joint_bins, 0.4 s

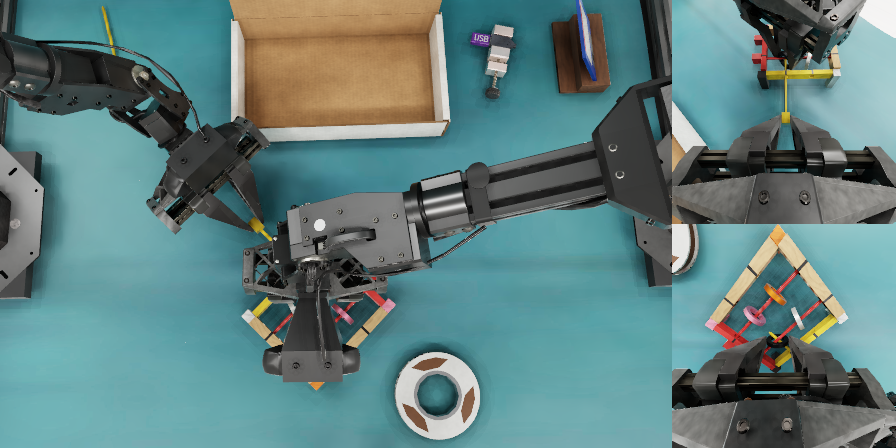R joints 7 35 -12 6 67 -84, -84 26 42, -9 -1 -100, 1 100 -1, 31. L joints 24 12 48 -83 46 139, -2 107 39, -54 -54 -65, -70 71 0, 11. Camera -166 4 766, 21 0 -98, -2 -100 0

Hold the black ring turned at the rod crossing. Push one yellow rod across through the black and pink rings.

128 124 126 128 134 130 182 127 127 128 128 128 128 0
